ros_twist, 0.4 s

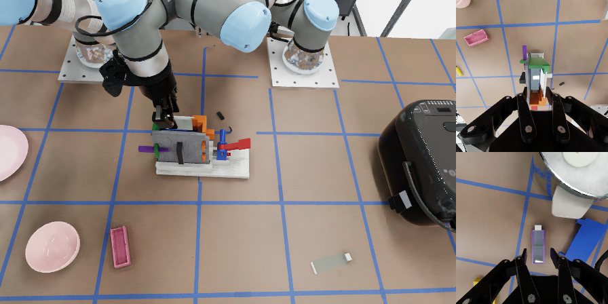R 735 -594 62, 0 0 -100, -98 -20 0, 56. L 419 -65 235, 0 16 -99, -100 5 0, 46. Camera 826 17 823, -47 7 -88, 2 100 7

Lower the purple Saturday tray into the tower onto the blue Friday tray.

right_twist: {linear: {x: 0.000, y: 0.000, z: -0.041}, angular: {x: 0.00, y: 0.00, z: 0.00}}
right_gripper: {position: 0.056}
left_twist: {linear: {x: 0.000, y: -0.004, z: 0.021}, angular: {x: 0.00, y: 0.00, z: 0.00}}
left_gripper: {position: 0.046}
